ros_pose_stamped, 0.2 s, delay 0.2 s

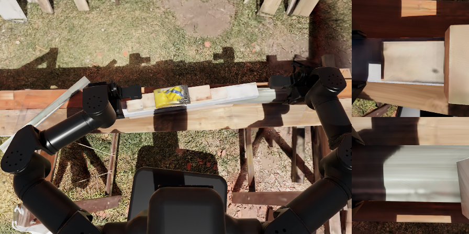R 512 -492 39, 0 2 -100, 100 -1 0, 68. L 456 264 70, 0 1 -100, -99 -12 0, 63. Camera 158 13 1015, 26 -1 -97, -2 -100 0
right_pose: {position: {x: 0.5120, y: -0.4923, z: 0.0393}, orientation: {x: -0.711, y: -0.703, z: -0.007, w: 0.005}}
right_gripper: {position: 0.0685}
left_pose: {position: {x: 0.4564, y: 0.2638, z: 0.0705}, orientation: {x: -0.748, y: 0.664, z: 0.003, w: 0.003}}
left_gripper: {position: 0.0627}

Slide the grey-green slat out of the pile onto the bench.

right_pose: {position: {x: 0.5005, y: -0.5247, z: 0.0391}, orientation: {x: -0.732, y: -0.681, z: -0.003, w: 0.001}}
right_gripper: {position: 0.0271}
left_pose: {position: {x: 0.4563, y: 0.2636, z: 0.0675}, orientation: {x: -0.748, y: 0.664, z: 0.002, w: 0.003}}
left_gripper: {position: 0.0224}
